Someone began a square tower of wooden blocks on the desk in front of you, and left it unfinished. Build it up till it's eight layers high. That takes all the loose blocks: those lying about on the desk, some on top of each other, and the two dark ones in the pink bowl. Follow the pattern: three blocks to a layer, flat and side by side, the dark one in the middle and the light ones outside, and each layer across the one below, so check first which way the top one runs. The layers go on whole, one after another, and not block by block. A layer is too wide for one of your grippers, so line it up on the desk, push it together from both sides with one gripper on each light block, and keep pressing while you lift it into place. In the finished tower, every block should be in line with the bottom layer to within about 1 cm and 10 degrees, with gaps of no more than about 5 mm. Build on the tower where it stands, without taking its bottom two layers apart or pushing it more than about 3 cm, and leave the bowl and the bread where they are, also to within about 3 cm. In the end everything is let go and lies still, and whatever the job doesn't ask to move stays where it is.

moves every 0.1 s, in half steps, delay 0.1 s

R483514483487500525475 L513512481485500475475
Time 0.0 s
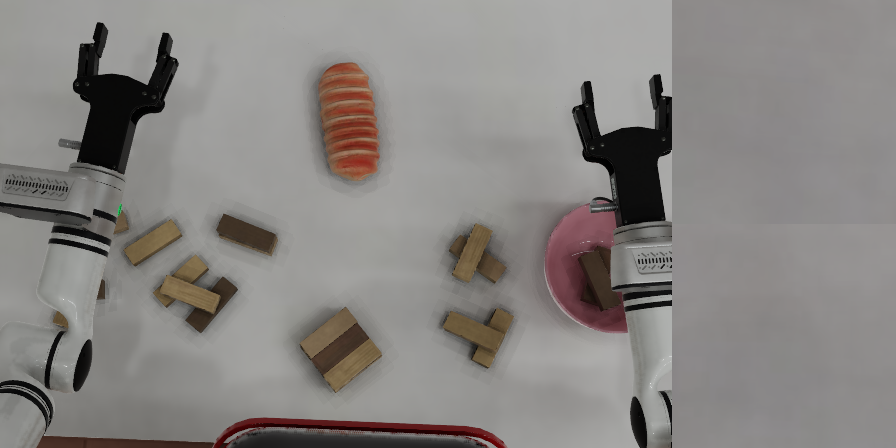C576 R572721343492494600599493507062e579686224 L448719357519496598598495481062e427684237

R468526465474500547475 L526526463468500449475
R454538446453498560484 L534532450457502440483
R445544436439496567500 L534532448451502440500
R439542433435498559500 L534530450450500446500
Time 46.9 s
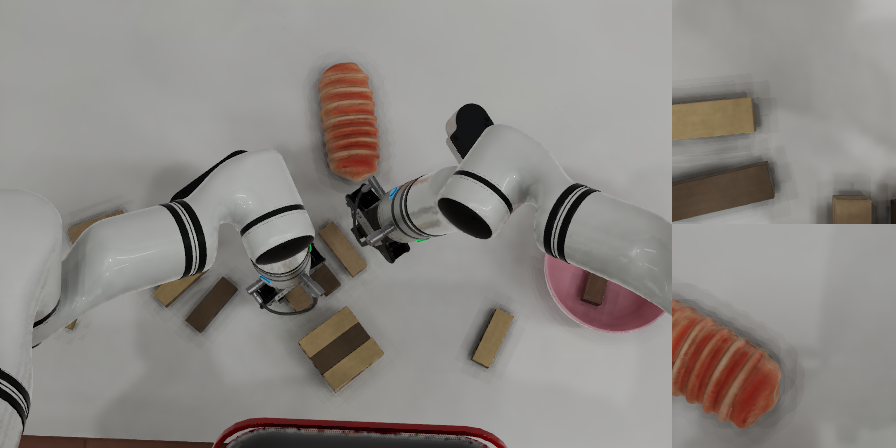C576 R506761314472595511558526422000e568655277 L486767299500600500579500561029e443659279

R496500498 L502480498500498500500
L500466498500496500500
L500470498498462494500
L498480496493428488500
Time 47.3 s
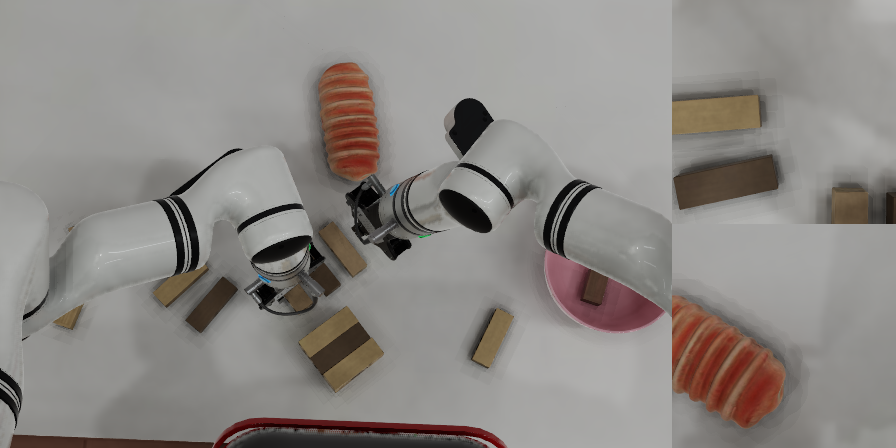C576 R506761314472595511559526423000e567655277 L487763299501600500571499571028e440658280

L490490492491418488473
L492494492493418488473
L492498490493418486484
L494500490493418486500
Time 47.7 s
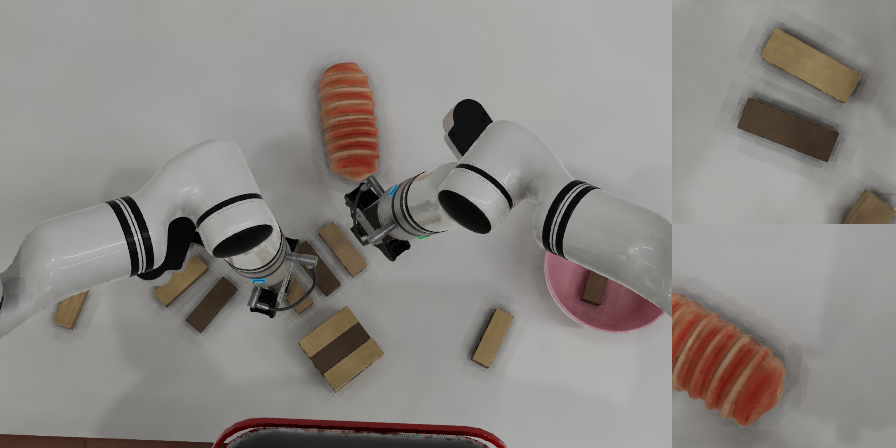C576 R506761314472595511559526423000e567655277 L485761297509600498524500597000e432660277

L492500490493418486500
L496500490493420486500
L492500490493418486500
L492500490493418486500
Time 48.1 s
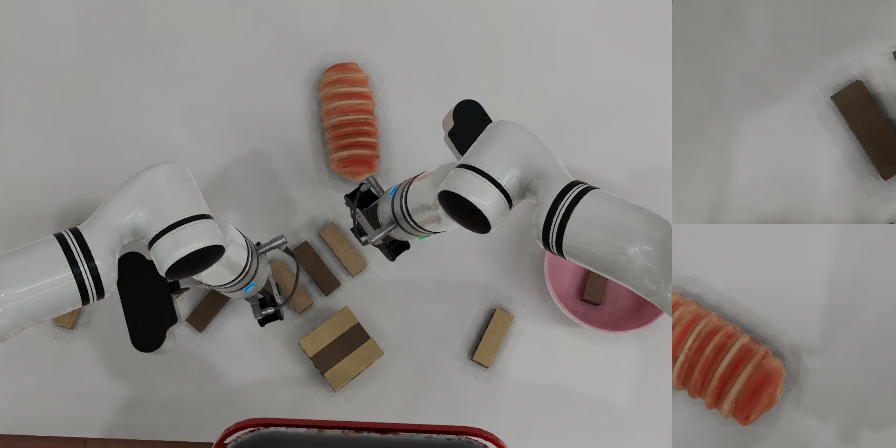C576 R506761314472595511559526423000e567655277 L482762296519598503456506590000e422665270

L496500492498454492500
L502500496500490498500e497514482
L506498500
L506498498
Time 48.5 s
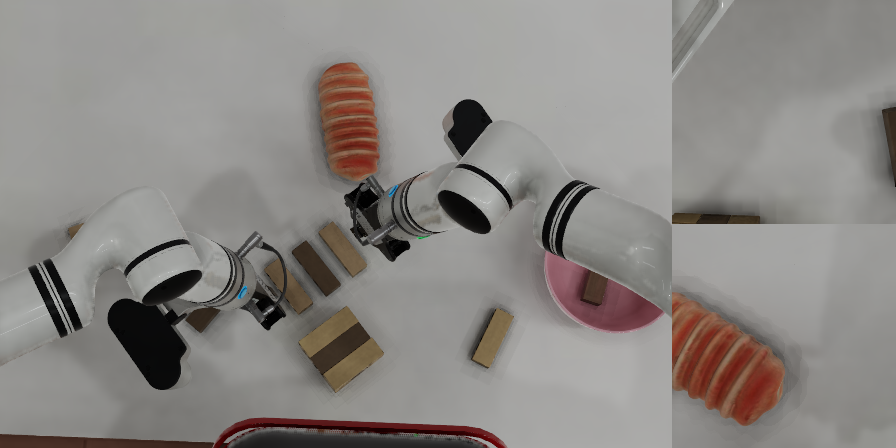C576 R506761314472595511559526423000e567655277 L481762295521598506439508579000e419668265

hold
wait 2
R502518502 L500518502
R504536502 L496536502
R504538500 L494538500
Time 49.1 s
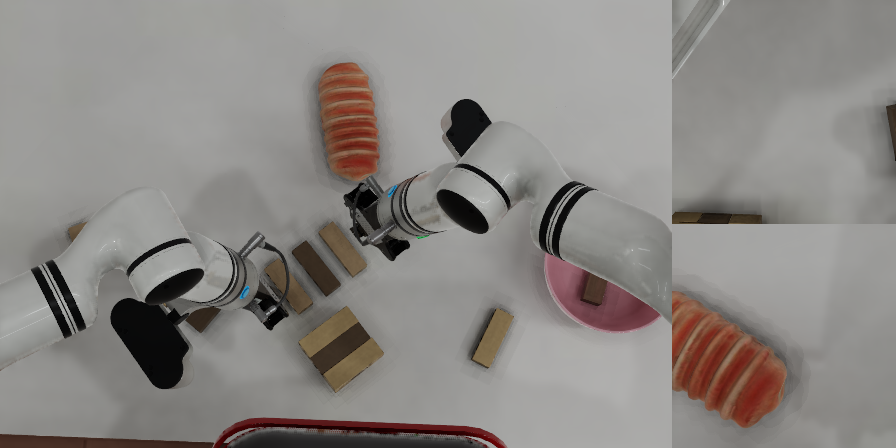C576 R506764315472595511560526424000e566656277 L481764295522597506440508579000e420669264

R502530500 L496530500
R492514494 L508516506
R485506487 L517506511
R481502483 L527500513
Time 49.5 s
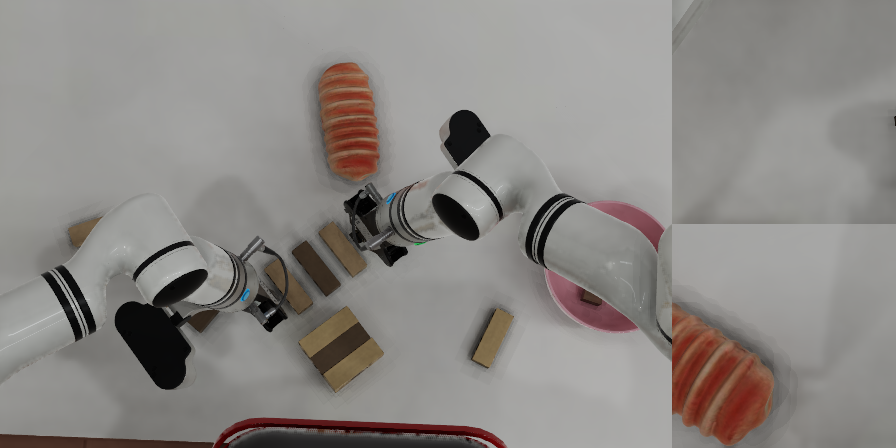C576 R505768314472595511558526423000e563660275 L481769296521598506439509579000e422671263

R479500483 L527498513
R481500487 L521500511
R484500491 L515500513
R492500494 L506500508
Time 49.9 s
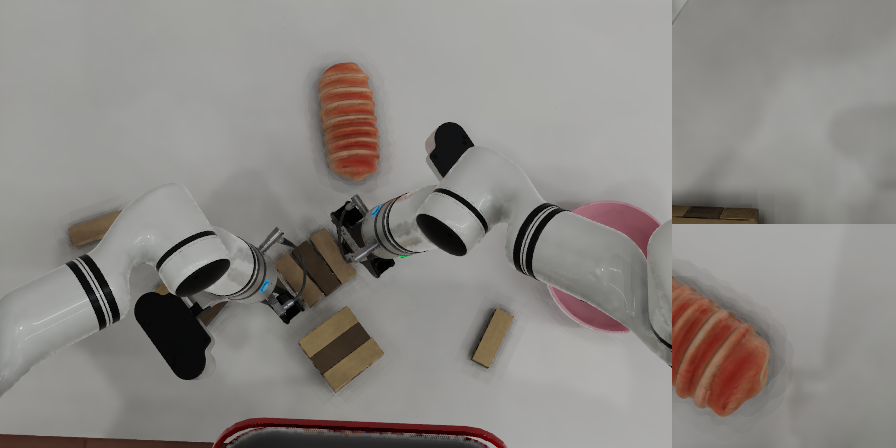C576 R502768311472595510558526423000e562660275 L486769298521598506439509579000e426671266

R496498498 L504498504
L504498502
L504498504
L504498504
L504498502
L504498502
L504498502
L504498502
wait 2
R498500498
R496500496 L504498502
R496488496 L504486502
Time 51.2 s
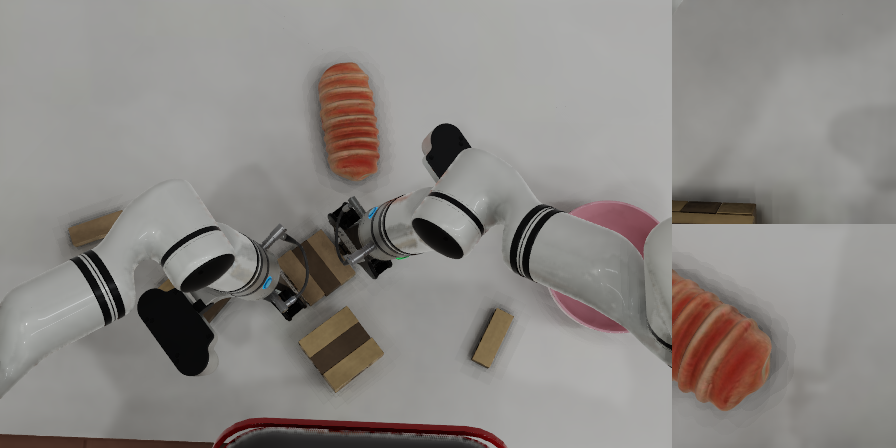C576 R502768311472596511559526423000e562659275 L486769298521598506439508579000e427670266

R496474498 L502474502
R496450498 L502448504
R496430498 L502430504
R499422482 L508422490
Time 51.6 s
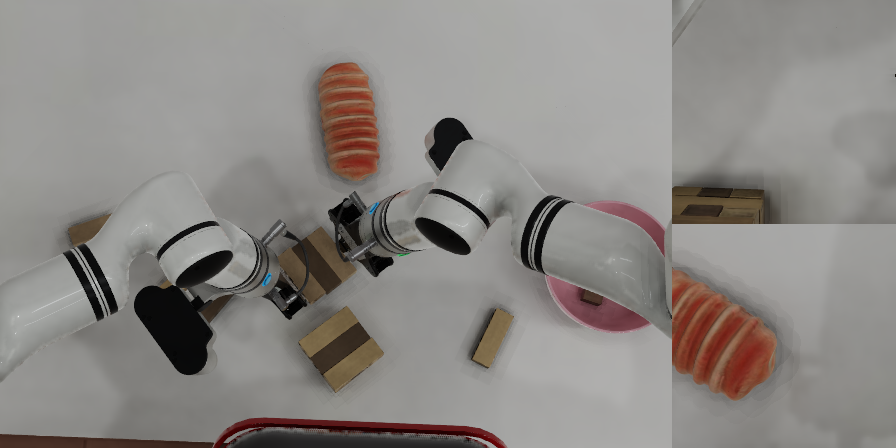C576 R502761310473596511558525423000e565655277 L486762298521598505439509579000e425669267

R504422466 L511422473
R511450435 L517450443
R518478417 L523476427
R520496405e547522478 L526494415
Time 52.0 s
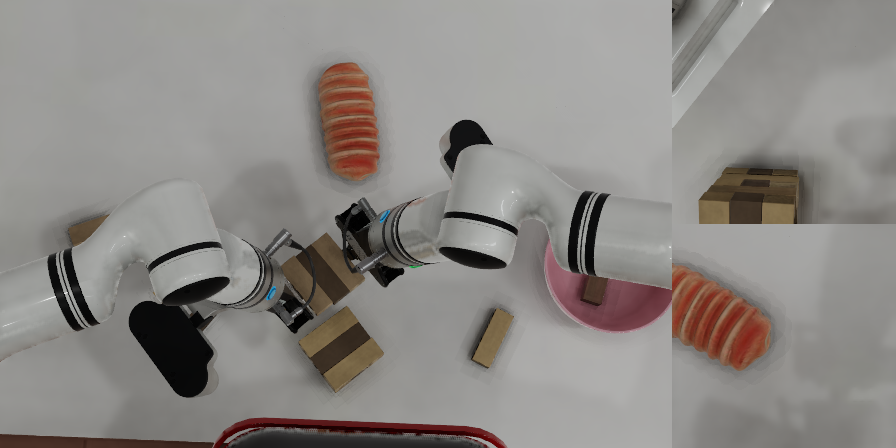C576 R504749303473595512558526423000e574648280 L489750290521598506439508578000e423666268

R520500409e543534472 L526498417
R511504431 L519504439
R506506450 L514508457e509524476
R501504476 L507506484e505516482
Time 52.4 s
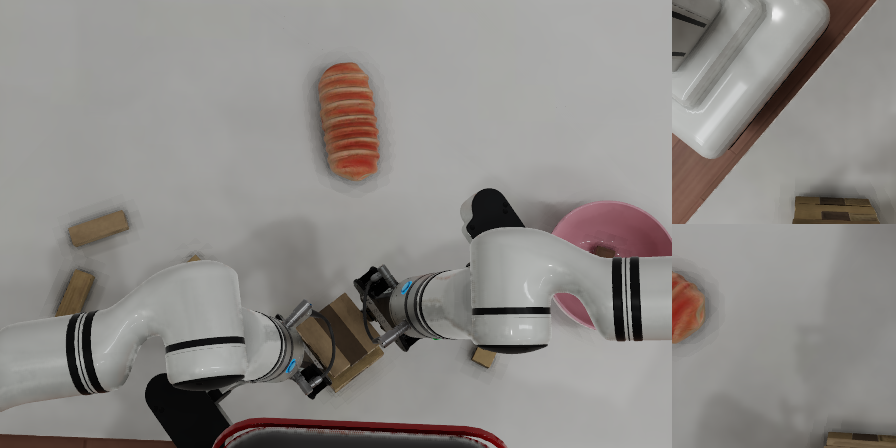C576 R509750287473596512559526423000e581652276 L493750275521598506440509579000e424671264

R495500488 L504502496
R494498498 L500500506
R494498496 L500500506
R494498496 L500500506
R494498498 L500500506
R494500496 L500500506
R494500496 L500500504
R492506496 L498506504
R492510496500502502500 L496512504502500500500
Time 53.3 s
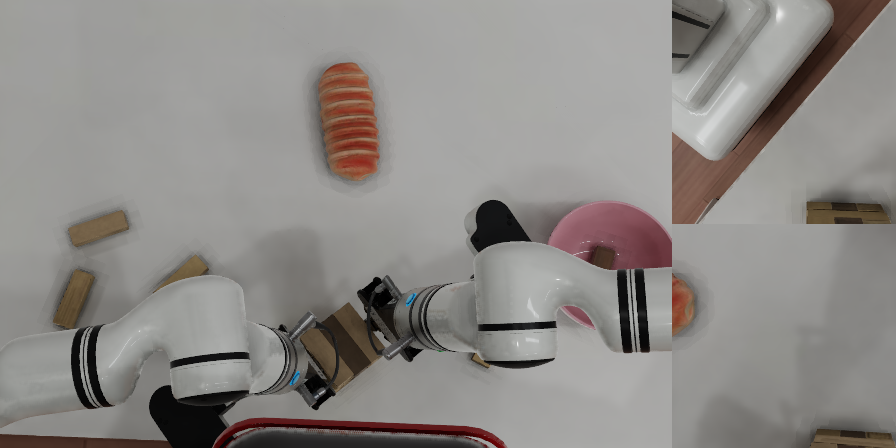C576 R509750286473596511559526423000e582653275 L494750274521598505440509579000e425673262

R492512496 L498514504
R494512496 L498514504
R498508498e503520488 L496508502
R500502502e509518486 L492502498
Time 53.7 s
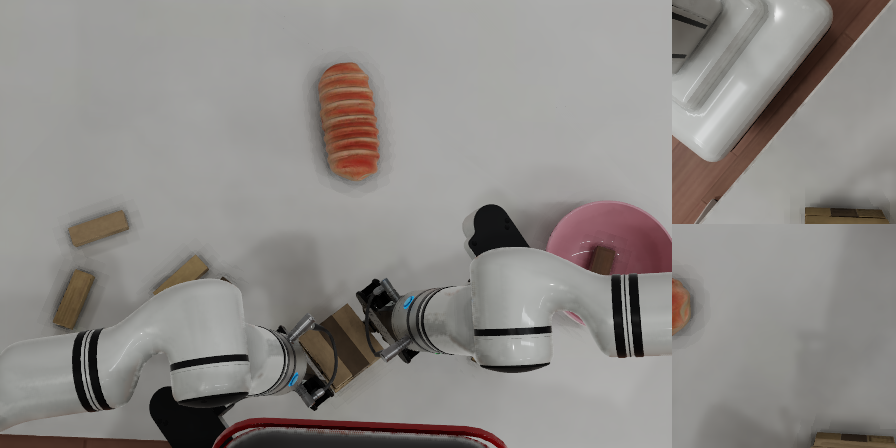C576 R509752286473596512559526424000e582654274 L493753274521598506440509579000e424673261

R508498508 L488498495
R515496511 L480498491
R548502504498490490537 L464500508502496500537
R578506493497480482537 L451504526504492502537
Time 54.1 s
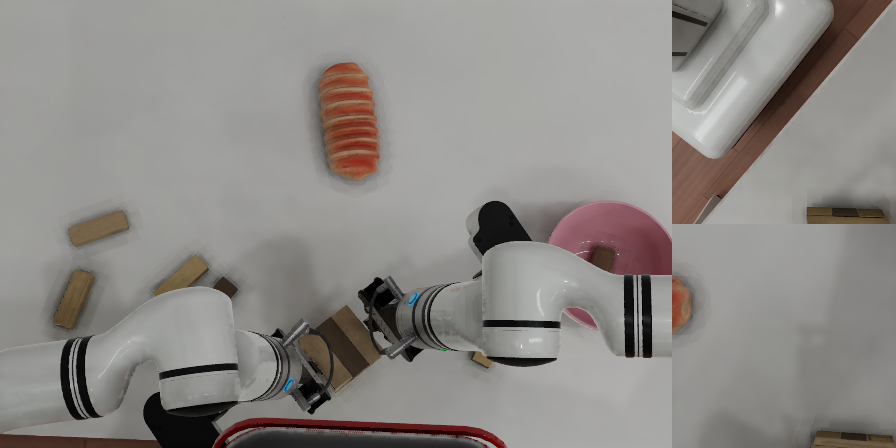C576 R510752286472596510560525424004e584654273 L492751273523597507440509580004e422673260

R619510483497462468529e526466505 L424506555510482502529
R649512471496446456509e522468505 L409504570514476499510
R631510478496460464500 L395506577514474499500
R597506484497472474500 L401504574514474499500
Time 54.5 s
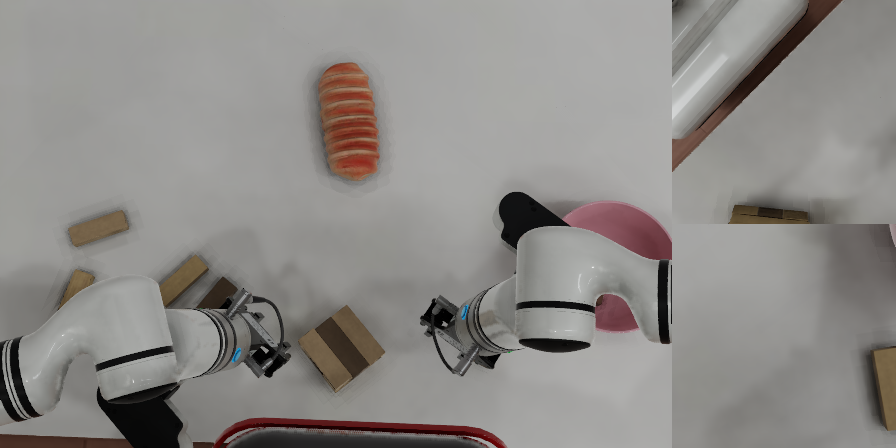C576 R535754280494600501585505448036e588649274 L478751287524595519430504571036e410669254

R554504496499486486500 L418504558510480502500
R522502503e513518485 L438506539506486502500e475492471
R508500508e511522483 L465506518502494502500e489500480
R506502504 L478508501
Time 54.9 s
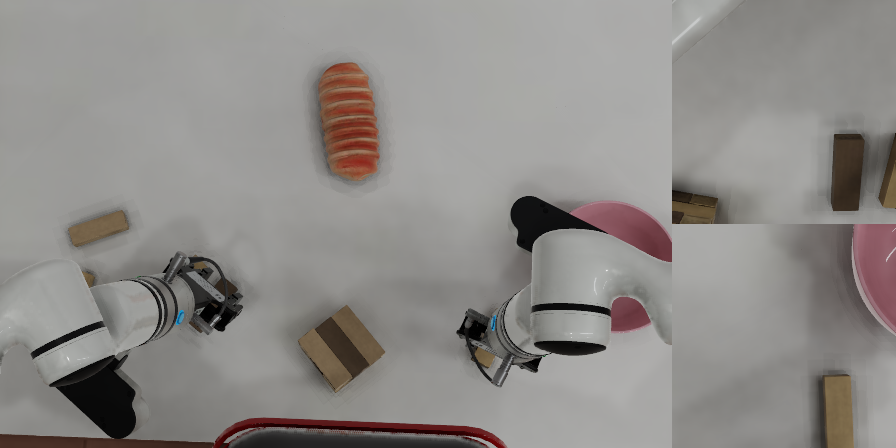C576 R541754278500600500589500454036e590648273 L467751297523593527423500564036e403667249

R506502504 L488506495
R506502504 L490506494
R504500506 L490506494
R504500504 L490506494
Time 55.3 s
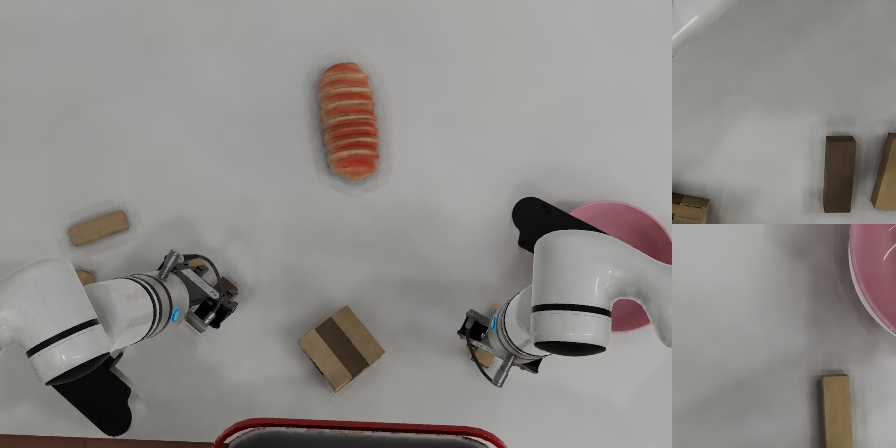C576 R542754279500600500589500454036e591649272 L467751297523593527423500564036e403667249

L490504494
L494502498
L496502498
hold
